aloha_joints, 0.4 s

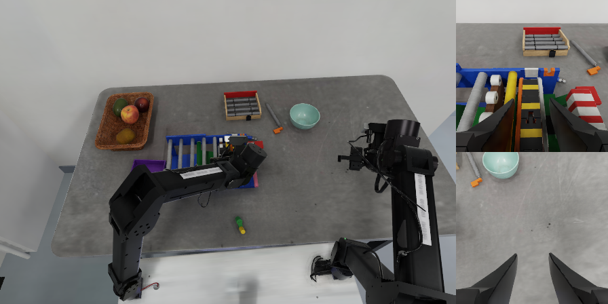R joints -21 54 63 -62 -8 -6, 238 -375 231, 55 -11 -83, -20 -98 0, 36. L joints -57 113 76 -7 -45 -34, 381 -36 133, 87 -2 -50, -3 -100 0, 38. Camera -134 23 865, 57 -4 -82, -8 -100 -1
[-0.988, 1.965, 1.332, -0.115, -0.781, -0.592, 0.44, -0.364, 0.951, 1.096, -1.073, -0.144, -0.113, 0.41]

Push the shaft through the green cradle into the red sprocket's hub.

[-0.988, 1.959, 1.346, -0.141, -0.789, -0.594, 0.39, -0.358, 0.985, 1.163, -1.110, -0.151, -0.113, 0.47]
